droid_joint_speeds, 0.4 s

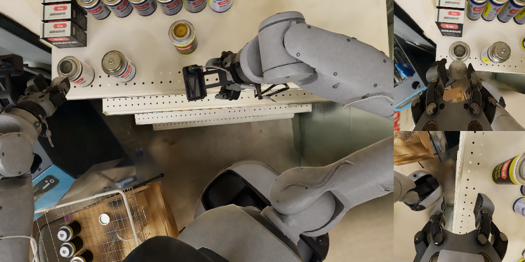R joints -57 30 90 -117 34 -30 69, 337 -303 69, 36 36 -86, 81 -59 9, 68. L joints 135 78 -155 -60 -39 0 -49, 610 -24 123, 53 -46 -72, -64 -77 1, 43. Camera 204 -217 715, 13 5 -99, -70 -70 -13

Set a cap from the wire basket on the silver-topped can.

[0.00, 0.00, 0.00, 0.00, 0.00, 0.00, 0.00, 0.44, -0.01, 0.11, 0.06, 0.14, -0.07, -0.05, -0.01, 1.00]
